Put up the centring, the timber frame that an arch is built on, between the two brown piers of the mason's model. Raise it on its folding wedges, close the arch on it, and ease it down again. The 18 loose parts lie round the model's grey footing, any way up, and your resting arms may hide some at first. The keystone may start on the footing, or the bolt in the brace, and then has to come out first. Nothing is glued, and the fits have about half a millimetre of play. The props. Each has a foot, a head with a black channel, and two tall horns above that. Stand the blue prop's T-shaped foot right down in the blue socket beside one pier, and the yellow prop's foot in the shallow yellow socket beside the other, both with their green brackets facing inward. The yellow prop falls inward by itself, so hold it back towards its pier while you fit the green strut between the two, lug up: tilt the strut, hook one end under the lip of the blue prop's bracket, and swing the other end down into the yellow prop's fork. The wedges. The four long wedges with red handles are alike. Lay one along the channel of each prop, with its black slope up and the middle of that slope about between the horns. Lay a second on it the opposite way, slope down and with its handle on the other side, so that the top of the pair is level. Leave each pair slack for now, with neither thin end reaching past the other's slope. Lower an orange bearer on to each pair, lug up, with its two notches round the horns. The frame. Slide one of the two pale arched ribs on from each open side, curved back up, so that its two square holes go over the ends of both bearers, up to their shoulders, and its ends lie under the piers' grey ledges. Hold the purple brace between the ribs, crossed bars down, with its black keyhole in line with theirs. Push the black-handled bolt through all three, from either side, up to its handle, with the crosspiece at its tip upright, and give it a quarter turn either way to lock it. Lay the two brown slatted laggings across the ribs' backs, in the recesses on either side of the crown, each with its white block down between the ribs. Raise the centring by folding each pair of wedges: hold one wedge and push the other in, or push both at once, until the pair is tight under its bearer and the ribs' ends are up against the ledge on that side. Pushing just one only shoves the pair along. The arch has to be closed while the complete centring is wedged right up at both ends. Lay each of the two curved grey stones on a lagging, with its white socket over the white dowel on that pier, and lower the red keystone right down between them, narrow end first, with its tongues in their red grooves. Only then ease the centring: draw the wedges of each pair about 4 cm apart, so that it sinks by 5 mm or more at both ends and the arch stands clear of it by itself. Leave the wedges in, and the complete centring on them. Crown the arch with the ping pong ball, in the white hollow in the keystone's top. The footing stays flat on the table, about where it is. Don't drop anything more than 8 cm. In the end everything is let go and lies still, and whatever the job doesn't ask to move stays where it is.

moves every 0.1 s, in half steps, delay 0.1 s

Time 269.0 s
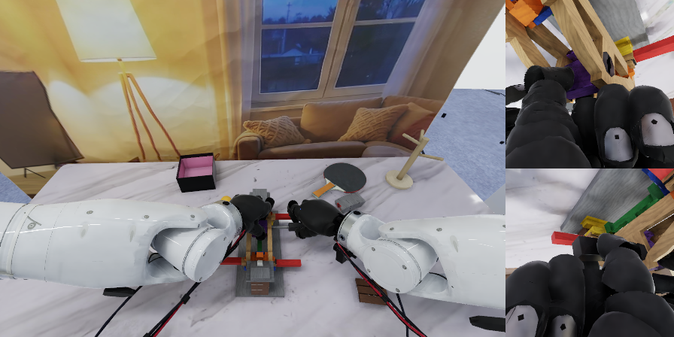C544 R528624322449586503496501400012e608534255 L508621322550586500504498600015e411543269

R504502502
R504502502
R504502502 L498500501500500500510
L498500501500500500510
L500500500500500500505
hold
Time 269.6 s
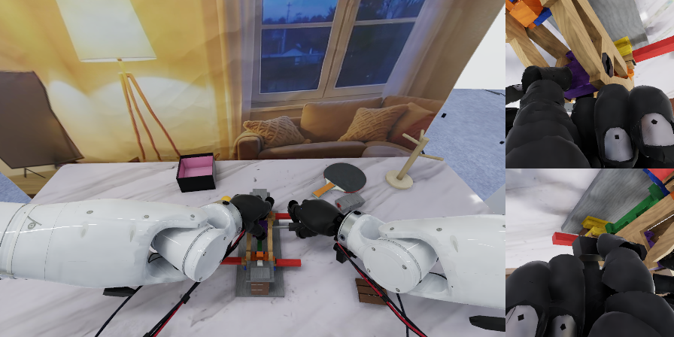C544 R529624322450586503495501400012e608534255 L508621322550586500504498600021e411543269

hold
hold
L496494498
L490486497
L487478495
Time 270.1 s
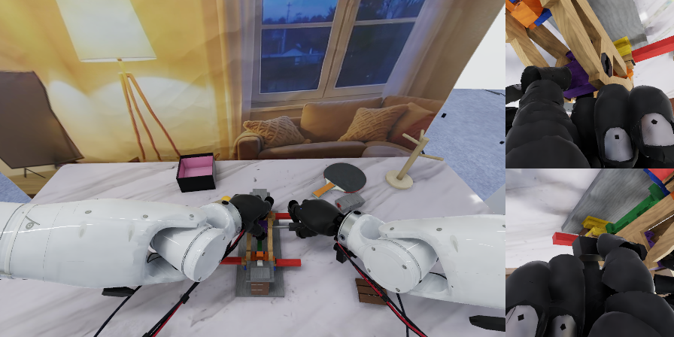C544 R529624323450586503495501400012e608534255 L507620322550586500503498600021e410543268

L484474492
L481468491
L477462489
L485476493
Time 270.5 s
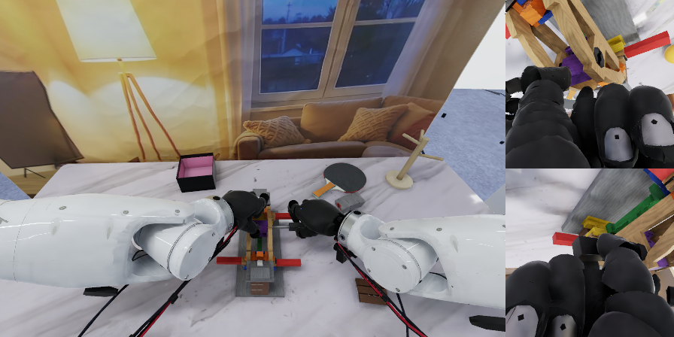C544 R529624323450586503495501400012e608534255 L504615321550586500503498600021e406539267

L496492498
hold
hold
L480498499489498488500
L461498501479496478500
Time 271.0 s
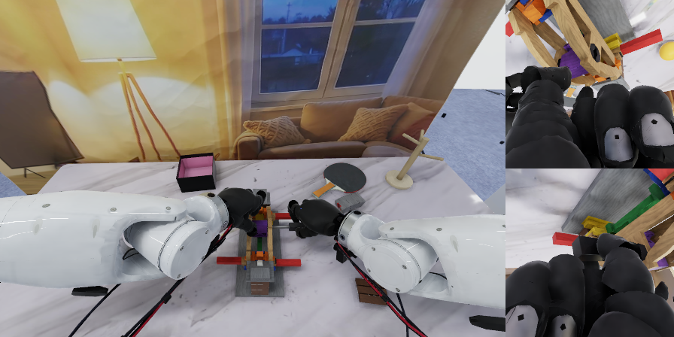C544 R529624323450586503495501400012e608534255 L502612320554584497504501600021e402538264

L449502507475492476500
L456504507475492476500
L463506507477492475496
L466508504477494475500
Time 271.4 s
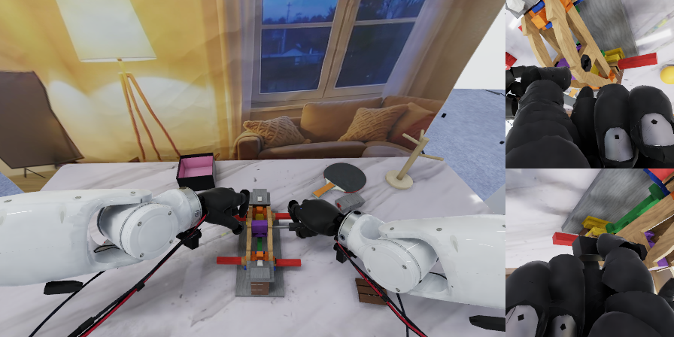C544 R529624323450586503495501400012e608534255 L494612320567573487501516599021e395539258

L471514504475494476495
L473514507475492476500
L479516505475492476500
L482518506475494476500
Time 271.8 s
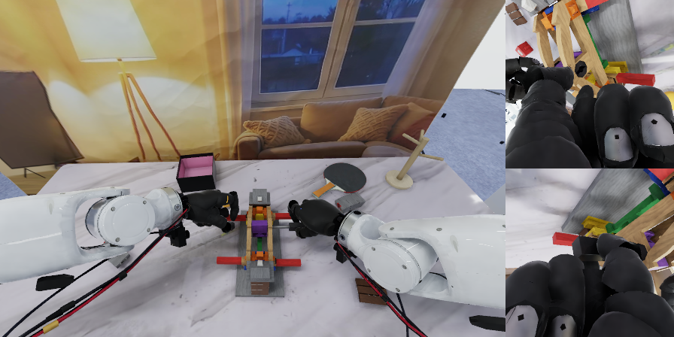C544 R529624323450586503495501400012e608534255 L490614321580556478502534594017e392542254

L486520505475494476494
L487522506475492476494
L494524502477494475500
L497526502477494475500
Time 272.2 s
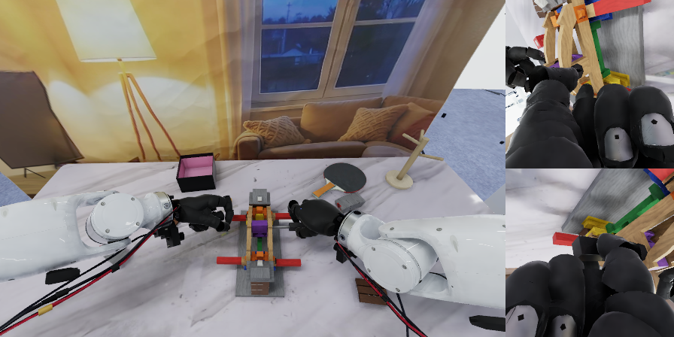C544 R529624323450586503495501400012e608534255 L487618322590535474506549587010e393547254

L501528502475494476500
L504530502475494476500
L511532502474496474491
L516534501474496474491
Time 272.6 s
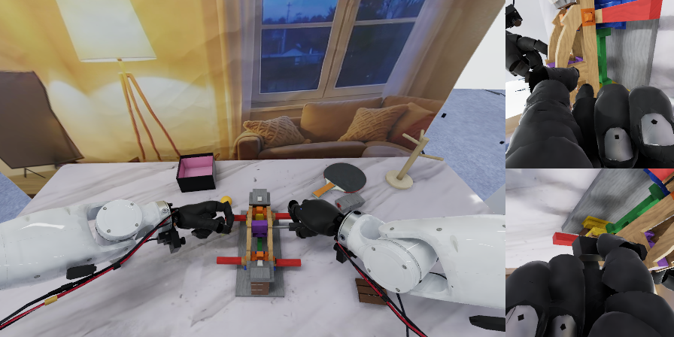C544 R529624323450586503495501400012e608534255 L488622322595513473513562577005e397553255

L518534502479494478500
L517530500484496484500
L517524500486498488500
L513514501490498490500
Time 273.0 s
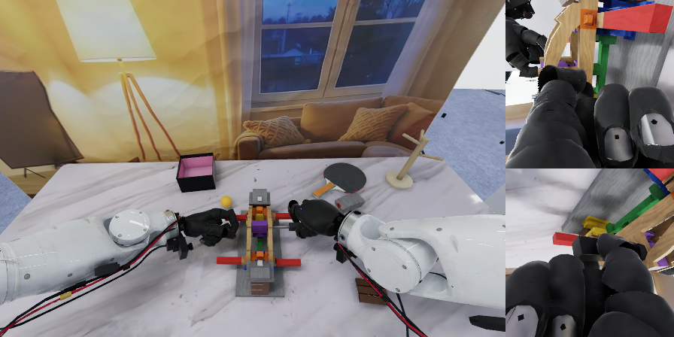C544 R529624323450586503495501400012e608534255 L491628322597493476522571567000e403561257

L512510499495498493500
L514506500
L517502500498500497500
L517502500
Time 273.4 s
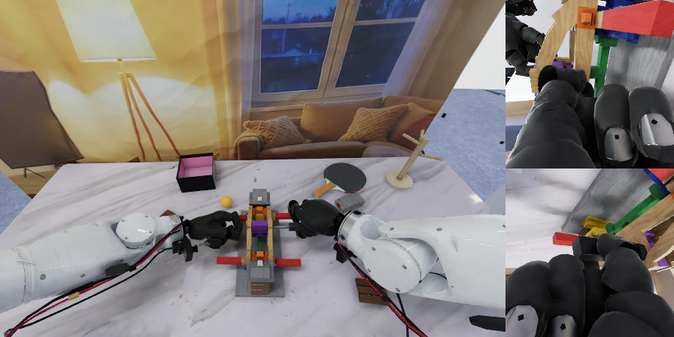C544 R529624323450586503495501400012e608534255 L493630322597490477523572566000e406564257

L516504498498500497500
L510502500
L504500499
hold
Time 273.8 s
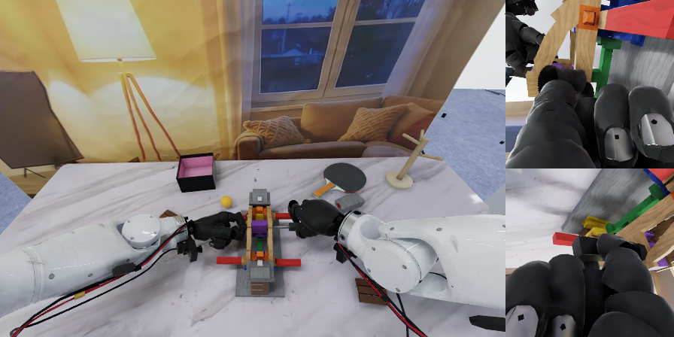C544 R529624323450586503495501400012e608534255 L496630322597489477524572565000e407565258

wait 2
L504498499
L507498500498502501500
L509500499
L510498500
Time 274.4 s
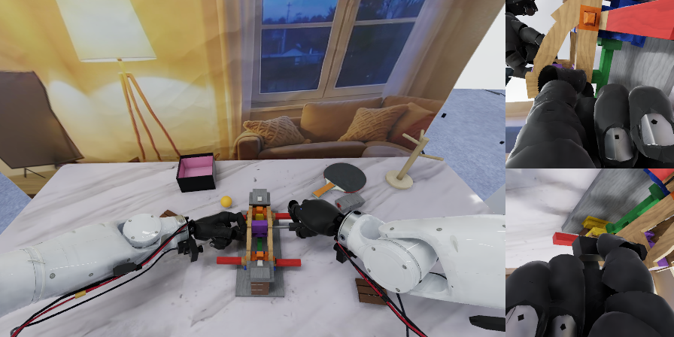C544 R529624323450586503495501400012e608534255 L496630322596489476524573564000e407565258

L507500500
L510500500
L509500499
L500500500
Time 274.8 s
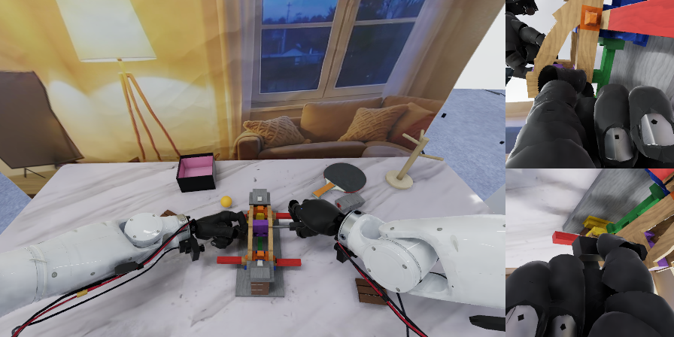C544 R529624323450586504495501400012e608534255 L497630323597489476524573564000e408565258

hold
hold
hold
hold
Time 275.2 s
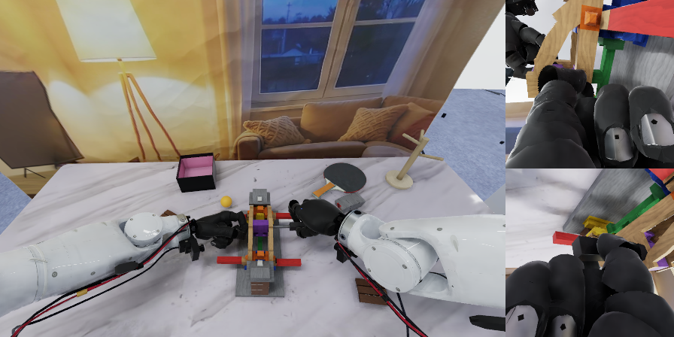C544 R529624323450586503495501400012e608534255 L497630323596489476524573564000e408565258

R492500499
R486500498
R483500497
R482500498
R479500498
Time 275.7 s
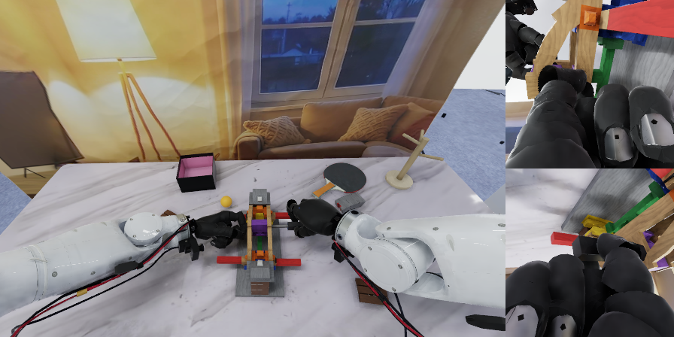C544 R528624323450587504494501400012e607534255 L496630323597489476524573564000e408565258

R500500500500500500492 L503498498
R500500500 L505498497
L507498495
L506498498
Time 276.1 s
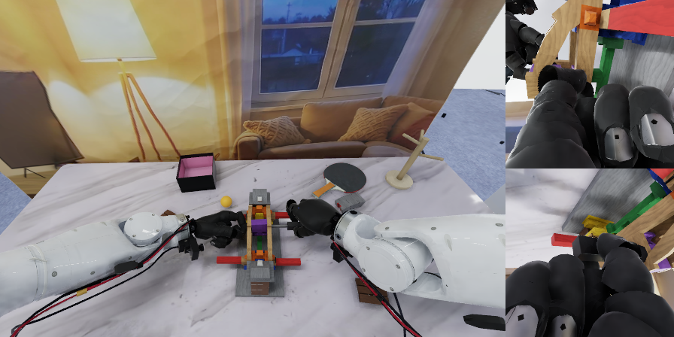C544 R528624323450587504494501400012e607534256 L496630323597489476524573564000e408565258

R496498501 L503498498
R496498501 L503498498
R497498500500502500492 L503498498
R499496498500504497492 L503498498
R500496497 L503498498
R502496499500504497492
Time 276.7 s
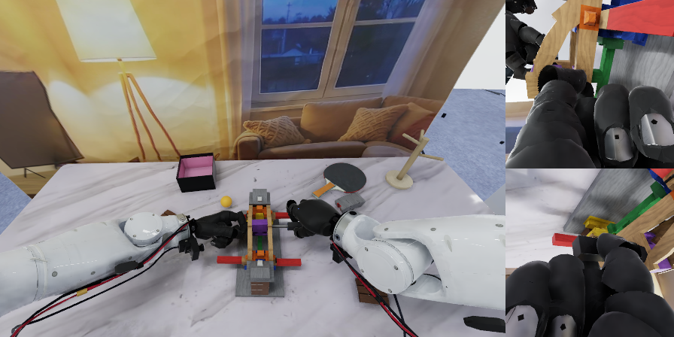C544 R528624323452587505492501400012e607534256 L497630323596489476524573564000e408565258

R504494499500506497492
R504494499500506497492
R506494501
R506494501500504497492
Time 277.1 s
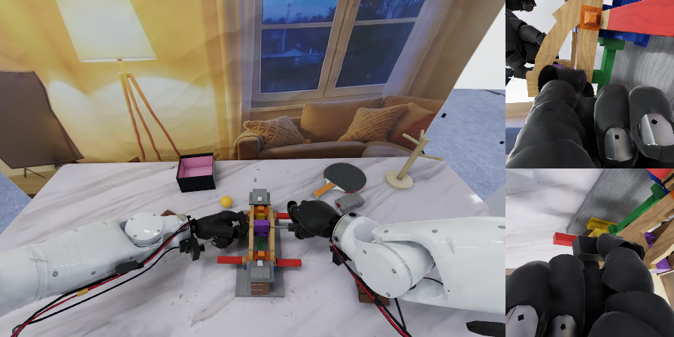C544 R528624322453588506489501401012e607534255 L497630323596489476525573564000e408565258

R504496502
R501496502
R502496503
R502496503
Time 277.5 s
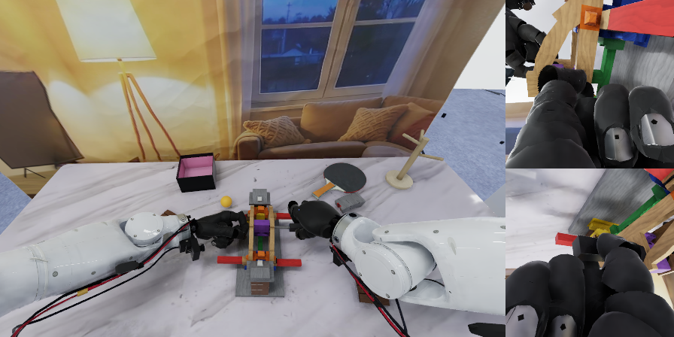C544 R529624322455589506488501401012e607534255 L497630323596489476525573564000e408565258

R501496504
R501496504
R502496503
R502496503
R501496504
R501496504
R502496503
R501496504
R501496504
R502498503
R502498503
R501496504
R501496504
R502498503
R502498503
R501496504
R501496504
R502498503
R502498503
R501496504
R501496504
R495496503
R491496504
R485496503
R485496503
R485496503
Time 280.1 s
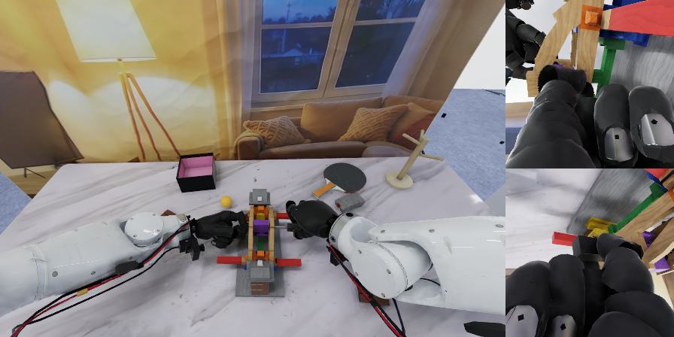C544 R527624322455589506488501401012e606534256 L497630323596489476524573564000e408565258

R483496504
R483496504
R485496503
R486496505
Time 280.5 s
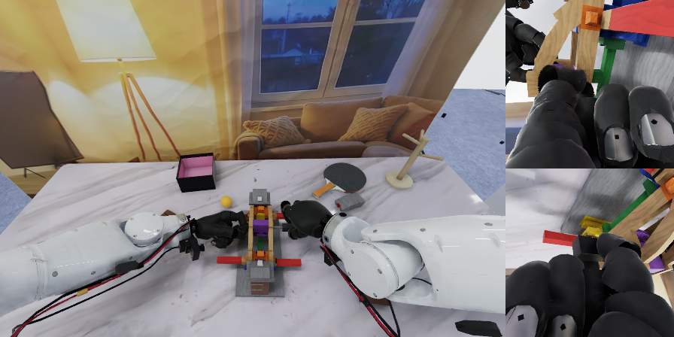C544 R524624322455589506488501401012e605535258 L497630323596489476524573564000e408565258

R486496505
R486496505
R486498505
R486498505
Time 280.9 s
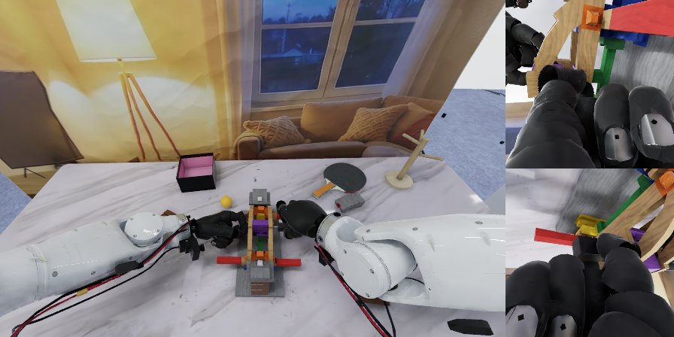C544 R521624322455589506488501401012e603535259 L497630323596489476524573564000e408565258

R486498505
R486498505
R486496505
R492496503
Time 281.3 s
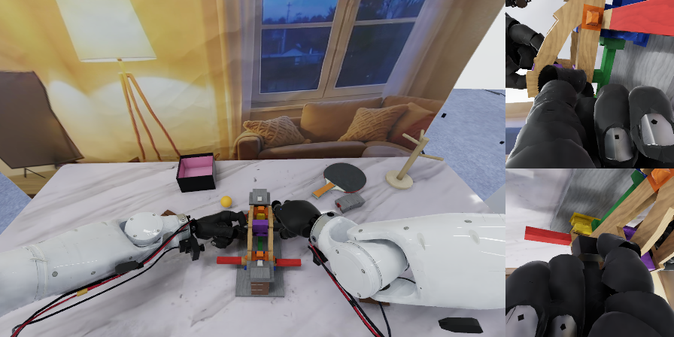C544 R518624322455589506488501401012e602536260 L497630323596489476524573564000e408565258

R498498504
R498498504
R498498504
R500496503
R500496503
R500496503
R500496503
R500496503
R500498503
R500498503
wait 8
R500498500501500502514 L499502498
R500500500
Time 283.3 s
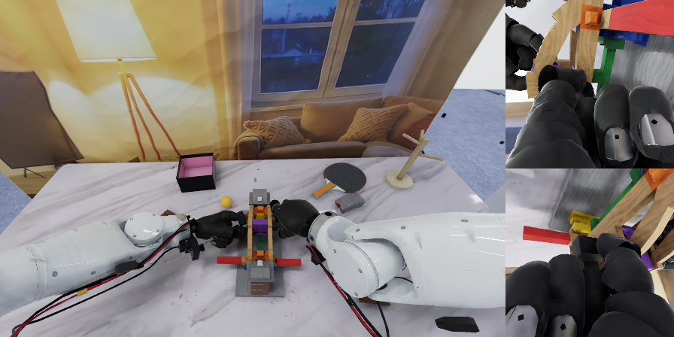C544 R518623323455589507487501401012e601536261 L497630323596489476524573564000e408565258

R500500500500500500510
R502504499 L497502500
R509494499
R516484498
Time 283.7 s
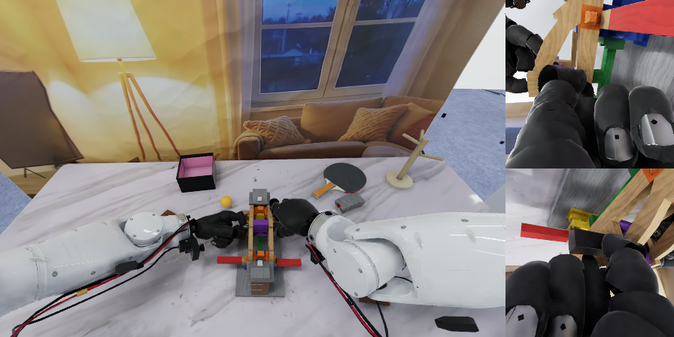C544 R517622323454588507488502401019e602536260 L497630323596489476525573564000e408565258

R515488497
R512492496
R513492494
R512490496
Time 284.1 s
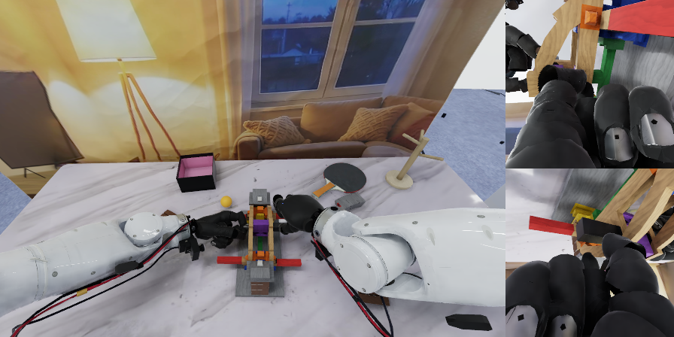C544 R520619323454588508487502401019e604533259 L497630323596489476525573564000e408565258

R511492495
R511492495
R511492495
R509494496
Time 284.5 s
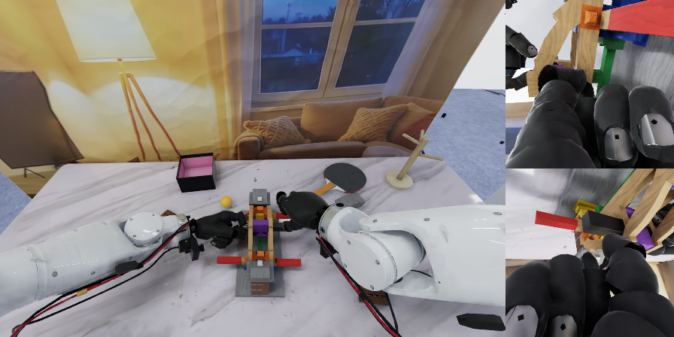C544 R521616323454588508487502401019e605532257 L497630323596489476525573564000e408565258

R507500495
R504504495
R504506495
R504506495
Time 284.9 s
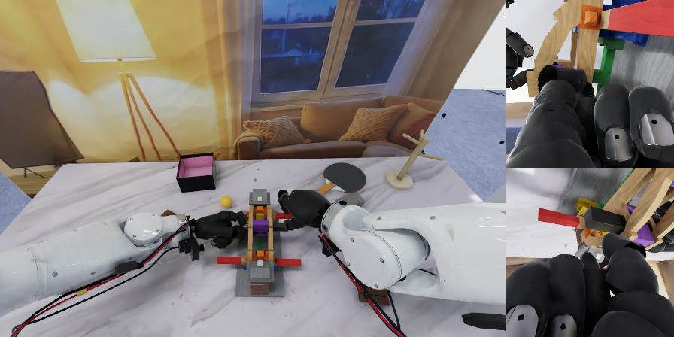C544 R522616323454588508487502401019e606531257 L497630323596489476525573564000e408565258

R502504496
R502502496
R502502496
R503504498
R503504498
R503504498
R502504499
R502504499
R503504498
R503504498
R502504499
R502504499
R503504498
R503504498
R502504499
R502504499
R503504498
R503504498
R502504499
R502504499
R503504498
R508500497500500514500
R515494497501498529500
R526502499499498533500
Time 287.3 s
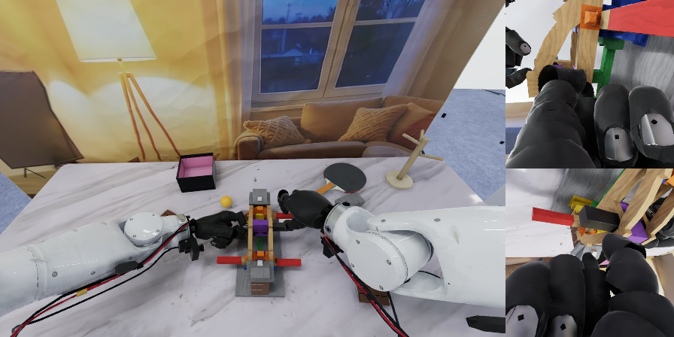C544 R522614322444583507489501401019e608533254 L497630323596489476525573564000e408565258

R526508499500498532500
R526514499500498532500
R525516497500498532500
R526520499500498532505
